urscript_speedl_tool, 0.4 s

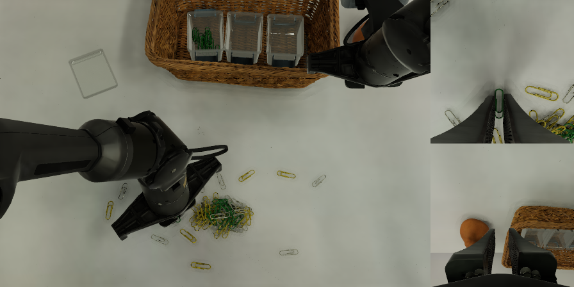R 189 576 374, 0 93 36, -100 0 0, 16. L -69 712 224, 1 100 0, 81 -1 59, 6. Camera 724, -1 91 43, 100 1 0

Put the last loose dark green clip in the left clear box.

speedl(in_tool([0.000, 0.000, 0.000, 0.00, 0.00, 0.00]), a=5) # right
rq_move(214) # right
speedl(in_tool([0.011, 0.008, -0.070, -0.01, -0.01, 0.00]), a=5) # left
rq_move(255) # left
